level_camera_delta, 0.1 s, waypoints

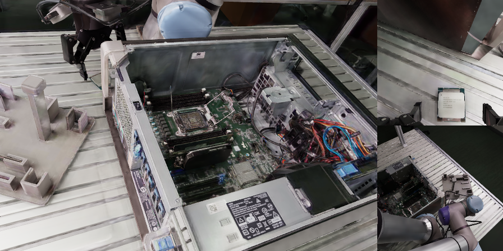R -118 465 552, 18 97 -18, -71 0 -71, 83. Camera 491, 16 74 66, 98 -21 0

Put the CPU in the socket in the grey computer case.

R501505498500500500500
